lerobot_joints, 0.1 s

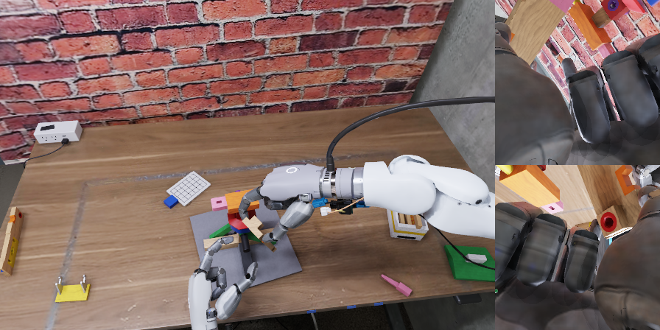R joints -26 -78 -36 -140 5 4 25, 377 -8 284, -14 38 -91, -84 -54 -9, 45, tips -62 -138 232, -59 -195 233, -26 -147 133, -5 -150 127, 11 -158 120. L joints 90 7 18 -99 33 -44 41, 356 29 211, 55 -83 7, 83 55 10, 60, tips -81 134 218, -80 206 218, -34 149 119, -14 153 120, 4 157 115. Camera 41 66 873, 64 -10 -76, -15 -99 0
{"right_j1.pos": -25.9, "right_j2.pos": -77.7, "right_j3.pos": -35.8, "right_j4.pos": -139.9, "right_j5.pos": 5.0, "right_j6.pos": 3.9, "right_j7.pos": 24.7, "right_grip.pos": 48, "right_thumb_x.pos": -61.9, "right_thumb_y.pos": -138.2, "right_thumb_z.pos": 232.0, "right_index_x.pos": -59.3, "right_index_y.pos": -194.6, "right_index_z.pos": 232.6, "right_middle_x.pos": -26.2, "right_middle_y.pos": -147.2, "right_middle_z.pos": 132.5, "right_ring_x.pos": -5.1, "right_ring_y.pos": -150.0, "right_ring_z.pos": 127.0, "right_little_x.pos": 11.4, "right_little_y.pos": -158.2, "right_little_z.pos": 120.4, "left_j1.pos": 90.2, "left_j2.pos": 6.8, "left_j3.pos": 18.4, "left_j4.pos": -99.1, "left_j5.pos": 33.1, "left_j6.pos": -43.9, "left_j7.pos": 41.4, "left_grip.pos": 64, "left_thumb_x.pos": -80.5, "left_thumb_y.pos": 133.8, "left_thumb_z.pos": 218.2, "left_index_x.pos": -80.3, "left_index_y.pos": 206.1, "left_index_z.pos": 218.2, "left_middle_x.pos": -33.8, "left_middle_y.pos": 149.3, "left_middle_z.pos": 119.4, "left_ring_x.pos": -14.3, "left_ring_y.pos": 153.1, "left_ring_z.pos": 119.5, "left_little_x.pos": 3.8, "left_little_y.pos": 157.1, "left_little_z.pos": 114.7}

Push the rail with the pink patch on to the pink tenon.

{"right_j1.pos": -26.3, "right_j2.pos": -77.5, "right_j3.pos": -35.5, "right_j4.pos": -141.3, "right_j5.pos": 5.4, "right_j6.pos": 3.0, "right_j7.pos": 24.1, "right_grip.pos": 0, "right_thumb_x.pos": -61.9, "right_thumb_y.pos": -138.2, "right_thumb_z.pos": 232.0, "right_index_x.pos": -59.2, "right_index_y.pos": -194.5, "right_index_z.pos": 232.6, "right_middle_x.pos": -26.2, "right_middle_y.pos": -147.2, "right_middle_z.pos": 132.4, "right_ring_x.pos": -5.1, "right_ring_y.pos": -149.9, "right_ring_z.pos": 127.1, "right_little_x.pos": 11.4, "right_little_y.pos": -158.2, "right_little_z.pos": 120.4, "left_j1.pos": 90.2, "left_j2.pos": 6.8, "left_j3.pos": 18.4, "left_j4.pos": -99.1, "left_j5.pos": 33.1, "left_j6.pos": -43.9, "left_j7.pos": 41.4, "left_grip.pos": 65, "left_thumb_x.pos": -80.6, "left_thumb_y.pos": 133.8, "left_thumb_z.pos": 218.2, "left_index_x.pos": -80.3, "left_index_y.pos": 206.1, "left_index_z.pos": 218.2, "left_middle_x.pos": -33.8, "left_middle_y.pos": 149.2, "left_middle_z.pos": 119.5, "left_ring_x.pos": -14.3, "left_ring_y.pos": 153.1, "left_ring_z.pos": 119.5, "left_little_x.pos": 3.8, "left_little_y.pos": 157.2, "left_little_z.pos": 114.6}
